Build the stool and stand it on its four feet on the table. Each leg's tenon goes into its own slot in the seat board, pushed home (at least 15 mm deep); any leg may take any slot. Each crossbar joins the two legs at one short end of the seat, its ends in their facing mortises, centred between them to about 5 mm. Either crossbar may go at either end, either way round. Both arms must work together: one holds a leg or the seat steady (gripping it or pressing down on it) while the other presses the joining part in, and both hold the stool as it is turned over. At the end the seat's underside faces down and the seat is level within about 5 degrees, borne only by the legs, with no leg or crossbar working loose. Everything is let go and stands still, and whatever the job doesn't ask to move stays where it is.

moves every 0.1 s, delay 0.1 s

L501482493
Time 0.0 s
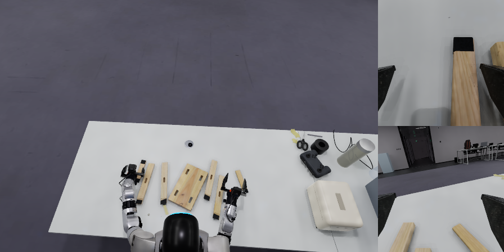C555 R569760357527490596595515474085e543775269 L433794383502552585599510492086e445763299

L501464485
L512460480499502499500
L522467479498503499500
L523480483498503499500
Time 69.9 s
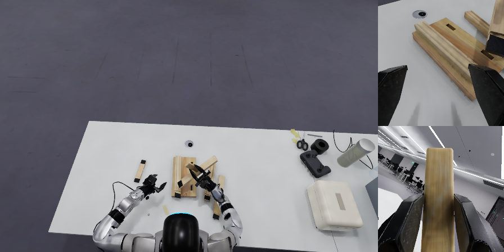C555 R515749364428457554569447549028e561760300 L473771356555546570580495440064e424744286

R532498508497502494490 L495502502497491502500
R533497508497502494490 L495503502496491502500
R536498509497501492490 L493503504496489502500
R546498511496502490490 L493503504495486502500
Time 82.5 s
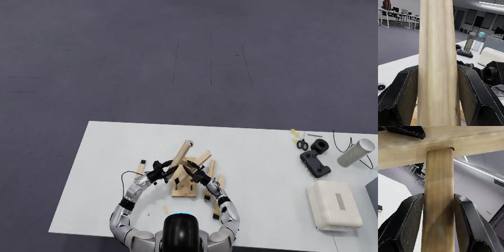C555 R503750369422465552562440551028e556758306 L493742364585493552549477416034e434753299

R498496497
R498497497
R498497498
R499498498
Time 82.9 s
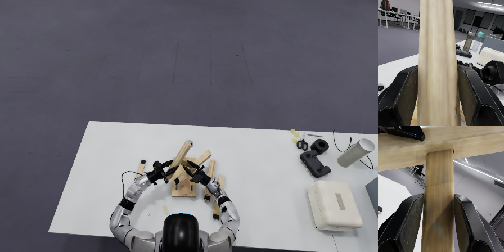C555 R503750368422464551561440552028e556758307 L494742364586493551548477416034e434753299

R499499499
hold
hold
hold
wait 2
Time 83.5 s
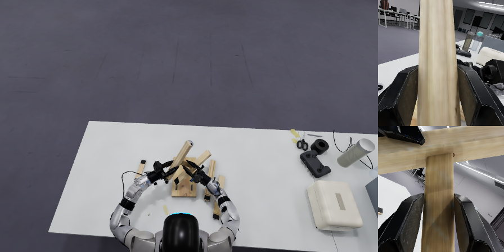C555 R503749368422464550561440552028e556758307 L494742364586493551548476415034e434753299

hold
R500499499499501499490
R500498499498502498490
R498495498
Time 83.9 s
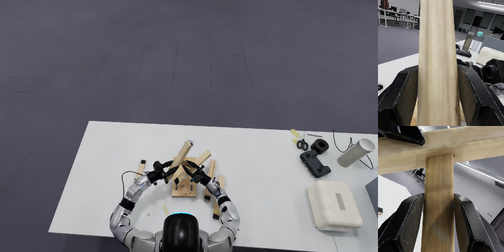C555 R503749368421464551561440552028e556758306 L494742364586493551548476415034e434753299

R495494498
R494493498
R494492498
R494494498501499501490 L501502499
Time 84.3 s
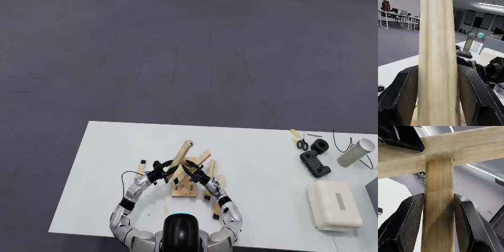C555 R502747368422466553561440552028e558757306 L493741364585492552549477416034e434753299

R495495498503497503490 L502503498
R496496499504496503490 L502504498
R496495499505496503490 L502503498
R497495498503498501490 L502503498
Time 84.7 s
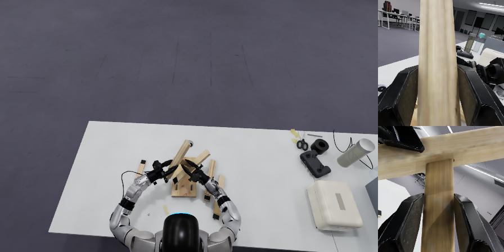C555 R501747369422464551561440552028e557757306 L493742365585492552549477416034e434753299

R499495497500500500490 L502502498
R498495496 L502501498
R498495497 L501501498
R497496498
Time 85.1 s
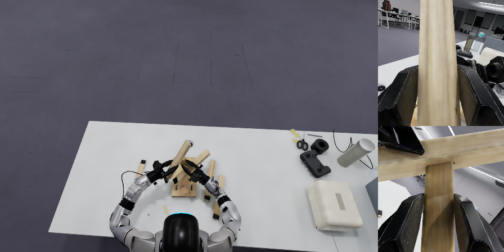C555 R501747368422465551561440552028e557757306 L493742364585493552549477416034e434753299

R497495498
R497496497
R497496498
R498496498 L501501499
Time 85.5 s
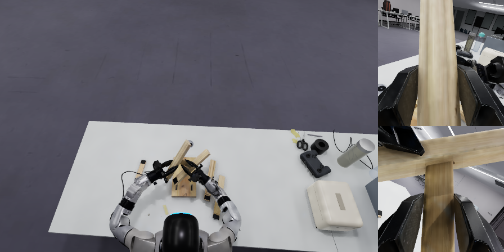C555 R501746368422465551561440552028e557757306 L493742364585493552549477416034e434753299

R498497498 L501502499
R498497498 L501502499
R499498498 L501502499
R499498499 L501502499
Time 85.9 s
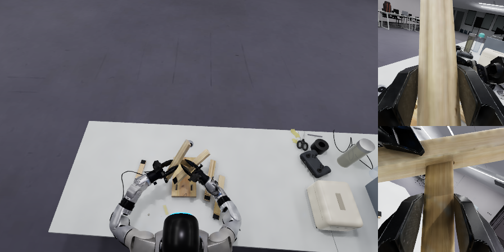C555 R501746368422464551561440552028e558757306 L493741365585492552549478416034e434753299

R499498499 L501502499
R499499498 L501503499
R499499498 L501503499
R499499498 L501503499
R499498499 L501503499
R499498499 L501502499
R499499498 L501502499
R499499498 L501503499
R500500498 L501503499
R502502499500500499490 L501503499
R503503499 L501502499
R503505499 L501502499
R504506499499501499490 L501502499
R506507500 L501502500
R504506500
